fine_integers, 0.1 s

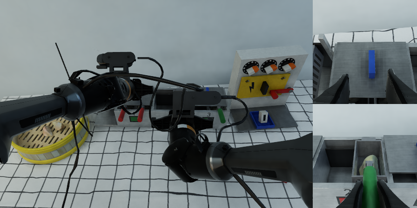R 427 -28 119, 93 -6 -36, -6 -100 0, 13. L 489 110 150, 77 -6 -64, -8 -100 1, 32. Camera 5 20 564, 71 3 -70, -1 -100 -5
42716,-2792,11935,25609,-788,17480,1256,48886,10957,14973,28058,-1010,13221,3225

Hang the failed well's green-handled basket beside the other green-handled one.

41900,-2942,17838,25495,-888,17661,0,48885,10956,14971,28058,-1010,13221,3250
